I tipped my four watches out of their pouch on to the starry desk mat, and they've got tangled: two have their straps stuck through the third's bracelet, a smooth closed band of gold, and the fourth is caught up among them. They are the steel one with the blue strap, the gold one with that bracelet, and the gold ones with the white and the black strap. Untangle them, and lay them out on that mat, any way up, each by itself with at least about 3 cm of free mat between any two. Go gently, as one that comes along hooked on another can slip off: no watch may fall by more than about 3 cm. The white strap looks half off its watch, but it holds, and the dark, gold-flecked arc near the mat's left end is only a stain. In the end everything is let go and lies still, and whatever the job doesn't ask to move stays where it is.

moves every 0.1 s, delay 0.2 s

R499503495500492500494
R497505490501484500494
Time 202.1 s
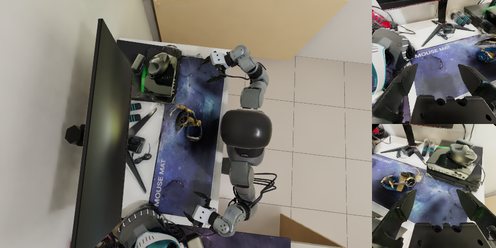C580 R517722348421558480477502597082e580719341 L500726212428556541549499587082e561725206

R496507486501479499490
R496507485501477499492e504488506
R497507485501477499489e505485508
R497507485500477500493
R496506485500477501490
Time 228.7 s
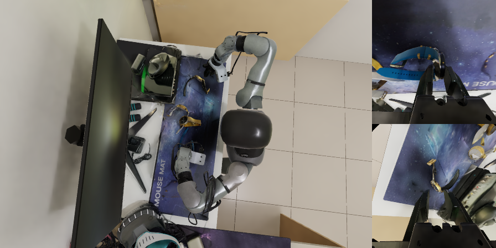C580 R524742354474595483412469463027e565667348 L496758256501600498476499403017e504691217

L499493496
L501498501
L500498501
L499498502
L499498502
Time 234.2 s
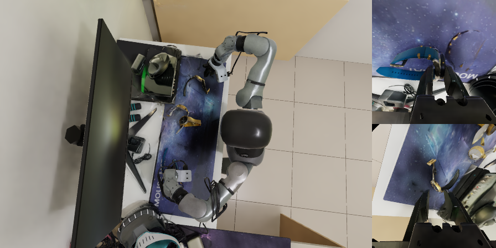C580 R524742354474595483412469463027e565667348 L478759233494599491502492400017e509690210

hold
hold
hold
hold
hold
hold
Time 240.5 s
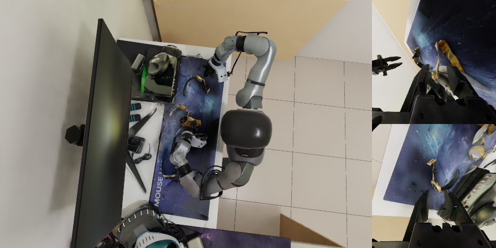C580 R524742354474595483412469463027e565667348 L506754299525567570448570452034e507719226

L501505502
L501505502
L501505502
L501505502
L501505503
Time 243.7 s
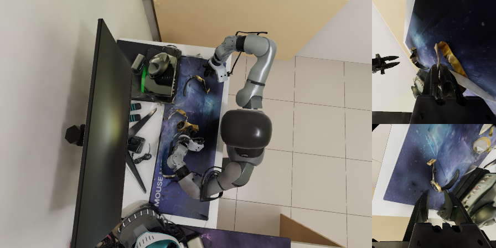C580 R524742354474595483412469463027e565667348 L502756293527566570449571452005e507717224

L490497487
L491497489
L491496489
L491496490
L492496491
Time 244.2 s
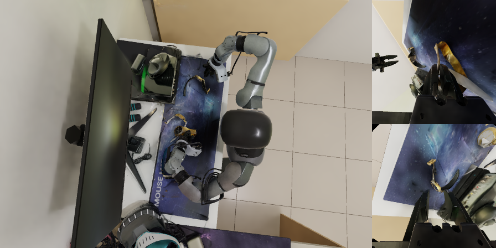C580 R524742354474595483412469463027e565667348 L499756288527567569449571451005e507716221

L492496493
L493496494
L493496494
L493496494
L493495495
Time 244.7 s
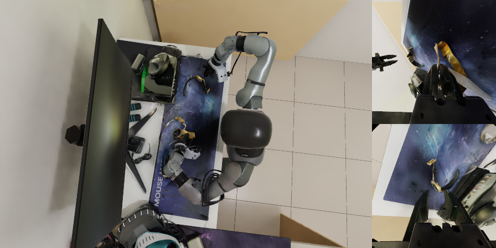C580 R524742354474595483412469463027e565667348 L498756285527568569449570451005e507715220

L494495496
L494495496
L493495496
L493495497
L493495497
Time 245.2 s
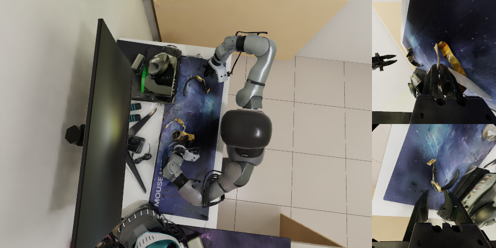C580 R524742354474595483412469463027e565667348 L498756283527568568449570451005e508714219

L493495496
L493495496
L493494496
L493494497
L493494496
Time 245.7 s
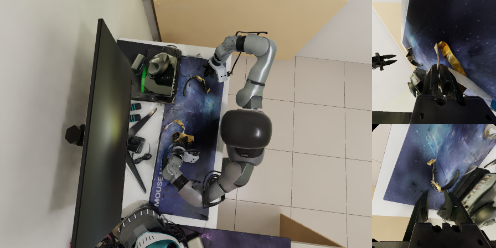C580 R524742354474595483412469463027e565667348 L497756281527568568449570450005e508713218

L494494497
L494494499
L495494501
L495494501
L495494501
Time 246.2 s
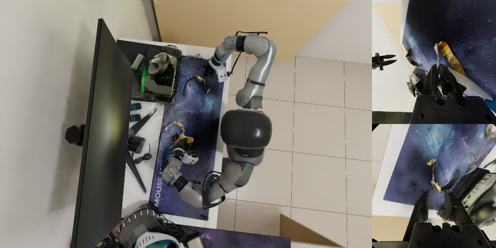C580 R524742354474595483412469463027e565667348 L496756280527568568449570450005e508713218

L495494501
L496495502
L497496502
L498497501
L499498501
hold
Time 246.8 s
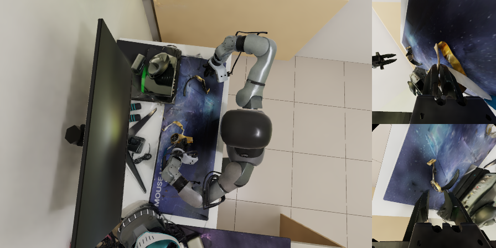C580 R524742354474595483412469463027e564668348 L495755280526568569448570450005e508712218

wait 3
R498501499e499502501
R494504497499500500500e498505504
R488508494498499500500e495510507
R483512490497499500500e491515510
R477514487497498500500e487519511
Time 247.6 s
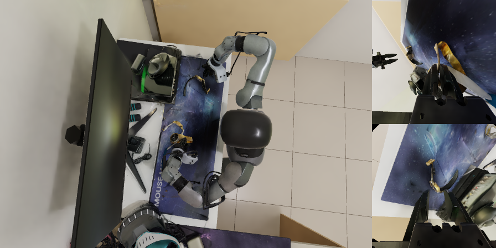C580 R521744352473595481413468462027e562671350 L495755280526568569448570451005e508712217

R472516483497497499500e482522512
R468517477497496498500e477525511
R465515471497495497500e471525508
R462511465498493497500e466524504
R464509461499492496500e462521500
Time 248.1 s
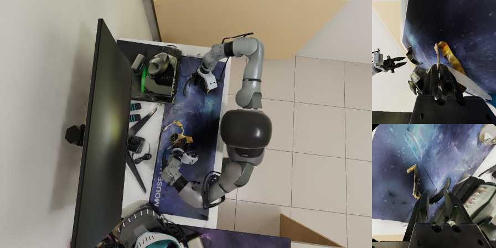C580 R506751340477594473416467457027e552680353 L495755280526568569448570451005e508712217

R469508458501491494500e459518494
R472504455503490493500e457514489
R476500453505488493500e456510484
R481497452507487493500e457506479
R485493457509488494500e461502476
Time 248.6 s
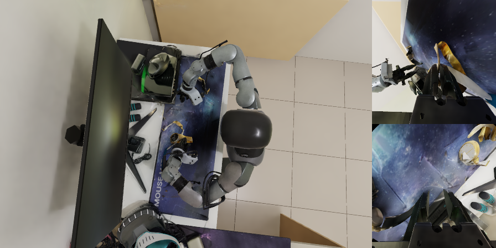C580 R494753321489595472422474443027e536687351 L495755280526568569448570451005e508712217

R489491460510489494500e465498474
R493489465510490495500e470495473
R496489471510491496500e476493475
R499490477509492498500e482493478
R499491483507494499500e487494483
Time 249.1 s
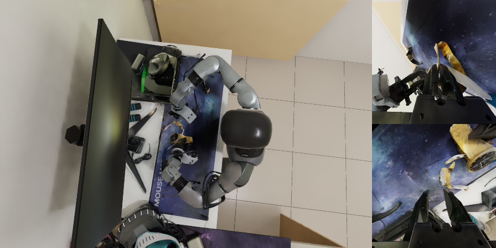C580 R490751303502599484433490427027e521688341 L495755280526568569448570451005e508712217

R499493489505496500500e492496489
R499495493502498500500e496497494
R498495496
R497495497
R497495497
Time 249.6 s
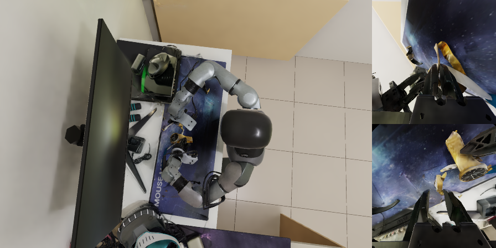C580 R490750300506599491436497423027e517687335 L495755280526568569448570451005e508712217

R497495497
R498495496
R499496497
R499498497
R499498498
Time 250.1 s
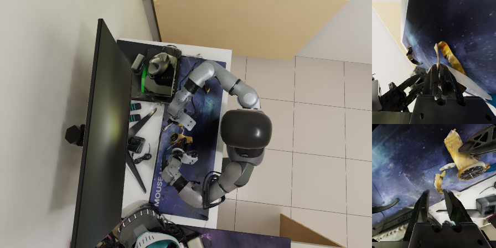C580 R489749299505600492436496423027e517687335 L495755280526568569448570451005e508712217

hold
hold
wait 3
R500505499500500500510
R500510499500500500510
R500513499501500500506
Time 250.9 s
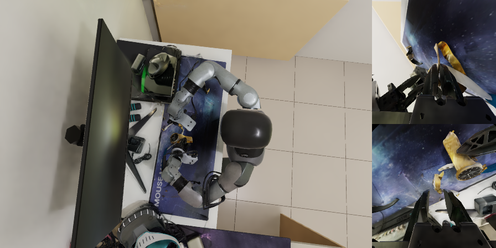C580 R489748299505600491437496422032e516687335 L495755280526568569448570451005e508712217

R499514500
R499513501
R500513501
R500512501
R500510501
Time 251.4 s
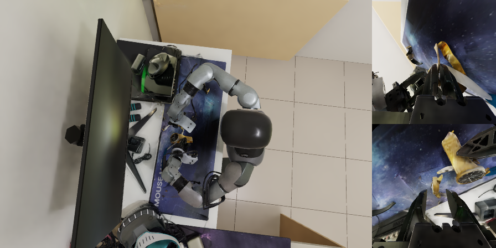C580 R489753297505599491437496422037e515689333 L495755280526568569448570451005e508712217

R500509502
R501510502
R501510502
R501509502
R501509502
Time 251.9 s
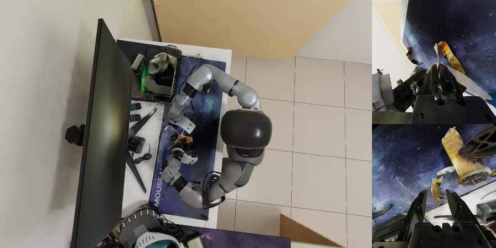C580 R489755297505599491437496422037e515690333 L495755280526568569448570451005e508712217

R502509502
R501509502
R501509502
R501509502
R502509502
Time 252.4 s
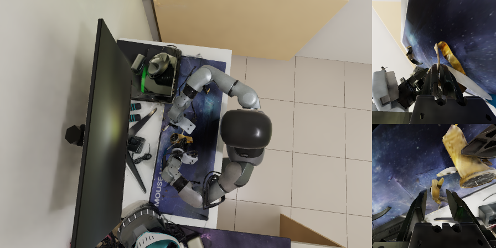C580 R489757296505599491437496423037e515692332 L495755280526568569448570451005e508712217

R502509502
R502509502
R501508502
R501507502501499500462
R501505502501499500462
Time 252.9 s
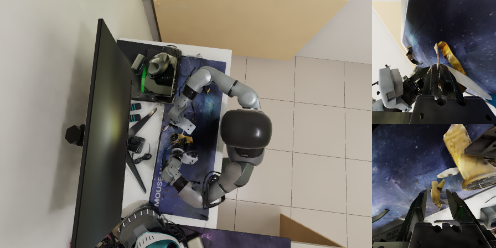C580 R489759296505599491437496422037e515693332 L495755280526568569448570451005e508712217

R502505502501499500477
R502504502501500500485
R502504502501500500485
R502504502500500500485
R502504502
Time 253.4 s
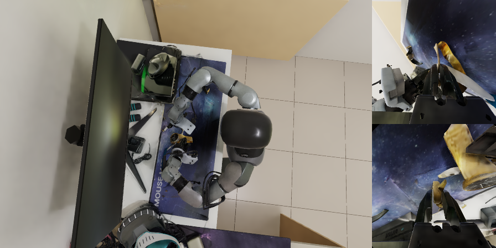C580 R489759296504600491438496422016e515693332 L495755280526568569448570451005e508712217

R502504502
R501504502
R501504502
R502504502
R502504501
R502504501
R502504502
R506504506
R510503510
R513503514
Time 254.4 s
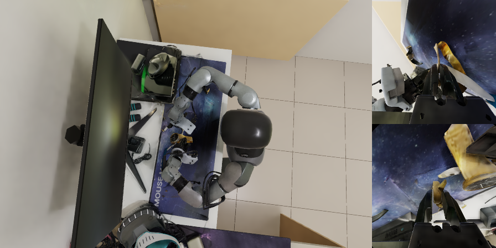C580 R489759297503599490438494422016e515692333 L495755280526568569448570451005e508712217

R511503511
R510503510
R512502512
R514502515
R511502511
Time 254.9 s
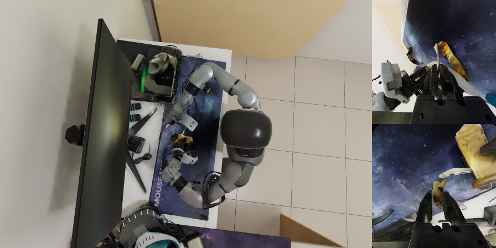C580 R493759301503599490437494422015e518691337 L495755280526567569448570451005e508712217

R509502511
R510502513
R512501515
R511501514
R511501512
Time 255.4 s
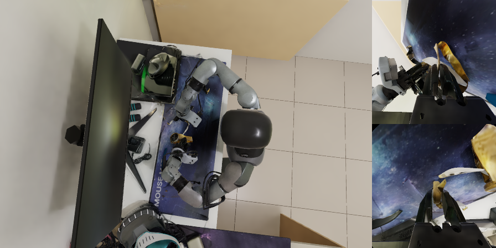C580 R497759306503599490437495423015e521690341 L495755280526568569448570451005e508712217

R510500510
R509500510
R508500508
R507500507
R507500506
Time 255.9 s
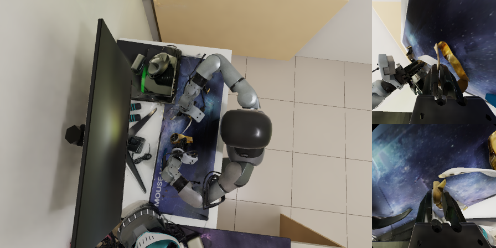C580 R500759311504600491437496423015e525689344 L495755280526568569448570451005e508712217

R506500505
R505501505
R505501505
R505501505
R505500505
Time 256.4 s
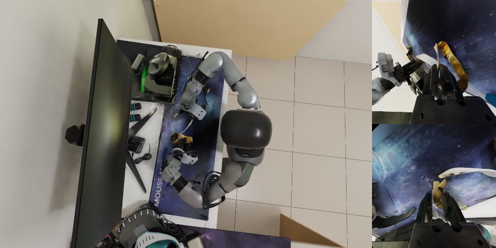C580 R502759313504600491437495423015e527688346 L495755280526568569448570451005e508712217

R505500504
R505500504
R505501504
R505501505
R505501504
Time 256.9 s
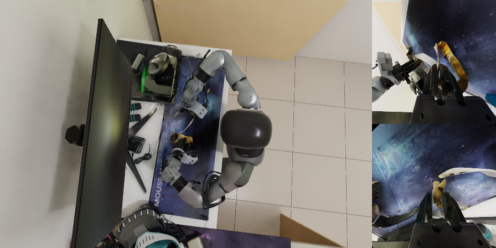C580 R503758315504600491437495422015e528687347 L495755280526568569448570451005e508712217

R505501504
R505501504
R506501505
R506501504
R505501503
